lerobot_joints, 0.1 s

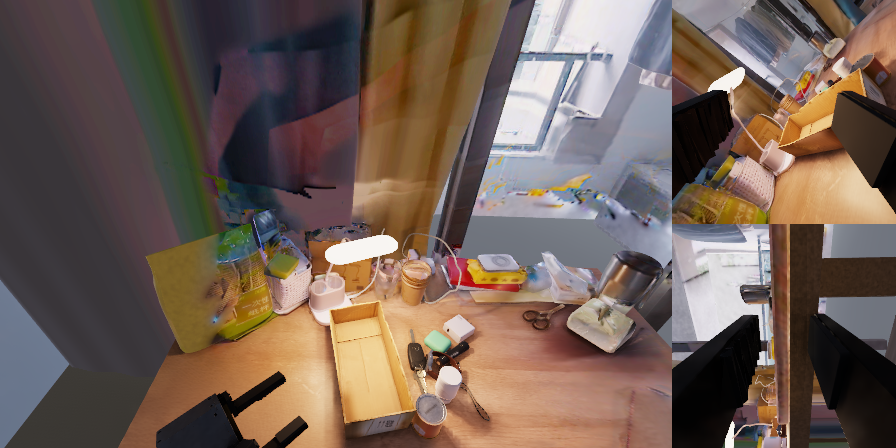R joints 73 -103 -19 -31 142 90 -55, 245 -675 3, 98 -17 0, 0 0 -100, 34. L joints 106 104 -56 -99 23 -16 44, 374 77 173, 62 -79 5, -45 -40 -79, 72. Base. Camera 124 2 688, 82 0 -57, 0 -100 0
{"right_j1.pos": 73.2, "right_j2.pos": -102.9, "right_j3.pos": -19.2, "right_j4.pos": -31.0, "right_j5.pos": 141.8, "right_j6.pos": 89.7, "right_j7.pos": -54.9, "right_grip.pos": 48, "left_j1.pos": 105.7, "left_j2.pos": 104.2, "left_j3.pos": -56.4, "left_j4.pos": -99.0, "left_j5.pos": 23.0, "left_j6.pos": -16.3, "left_j7.pos": 43.6, "left_grip.pos": 100, "forward.pos": 0.0, "left.pos": 0.0, "turn_left.pos": 0.0}

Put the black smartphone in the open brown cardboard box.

{"right_j1.pos": 73.2, "right_j2.pos": -102.9, "right_j3.pos": -19.2, "right_j4.pos": -31.3, "right_j5.pos": 141.8, "right_j6.pos": 89.2, "right_j7.pos": -54.9, "right_grip.pos": 47, "left_j1.pos": 105.7, "left_j2.pos": 104.2, "left_j3.pos": -56.4, "left_j4.pos": -99.0, "left_j5.pos": 23.0, "left_j6.pos": -16.3, "left_j7.pos": 43.6, "left_grip.pos": 100, "forward.pos": -0.1, "left.pos": -0.1, "turn_left.pos": 0.0}
